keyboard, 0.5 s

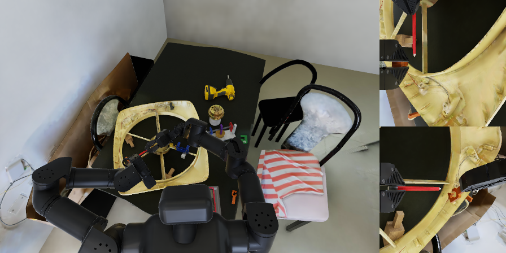R -256 1086 598, -73 67 -11, -55 -49 68, 6. L -331 1045 496, -43 74 51, -77 -1 -64, 8. Camera 1185, -1 82 57, 100 2 0

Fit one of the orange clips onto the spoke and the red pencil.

R> s1 x6 L> x8
